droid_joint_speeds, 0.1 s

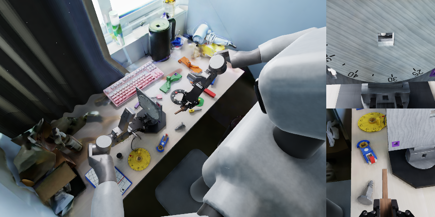R joints 74 71 -107 -104 52 -1 43, 329 -122 92, 0 81 -59, 99 -8 -11, 16. L joints -34 37 55 -69 -30 -7 -59, 430 40 35, 2 -92 -39, -100 -2 0, 26. Camera 91 256 798, 37 -36 -85, -69 -72 0

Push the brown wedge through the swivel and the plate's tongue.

[-0.09, -0.93, 0.19, 0.92, -0.27, 0.08, 0.15, 1.00, 0.00, 0.00, 0.00, 0.00, 0.00, 0.00, 0.00, 0.63]
